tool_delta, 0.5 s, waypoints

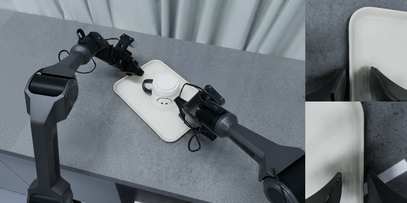R 132 703 433, 9 92 38, 65 24 -72, 29. L -51 704 652, 58 78 23, 63 -25 -74, 29. Camera 720, 0 81 59, 100 0 0

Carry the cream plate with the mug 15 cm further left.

R502506495497501501501 L503498491501501497501
